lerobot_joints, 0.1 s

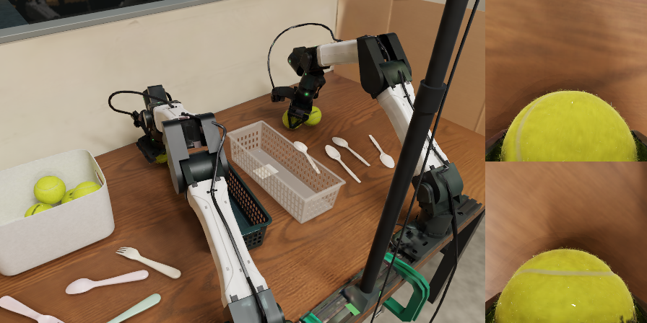R joints -12 142 120 -51 -7 -55, 537 -349 34, 28 5 -96, 66 -73 16, 65. L joints -16 156 139 -34 -2 -20, 639 86 34, 59 -12 -80, 4 -98 18, 65. Camera -193 437 655, 63 -49 -60, -61 -79 1
{"right_j1.pos": -11.5, "right_j2.pos": 142.1, "right_j3.pos": 119.8, "right_j4.pos": -51.2, "right_j5.pos": -6.6, "right_j6.pos": -54.5, "right_grip.pos": 70, "left_j1.pos": -16.2, "left_j2.pos": 156.4, "left_j3.pos": 138.7, "left_j4.pos": -34.4, "left_j5.pos": -1.8, "left_j6.pos": -20.1, "left_grip.pos": 70}

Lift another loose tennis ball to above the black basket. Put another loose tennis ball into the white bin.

{"right_j1.pos": -12.0, "right_j2.pos": 130.1, "right_j3.pos": 113.1, "right_j4.pos": -48.9, "right_j5.pos": -10.6, "right_j6.pos": -50.5, "right_grip.pos": 25, "left_j1.pos": -15.9, "left_j2.pos": 148.0, "left_j3.pos": 135.4, "left_j4.pos": -38.2, "left_j5.pos": -1.9, "left_j6.pos": -17.7, "left_grip.pos": 25}
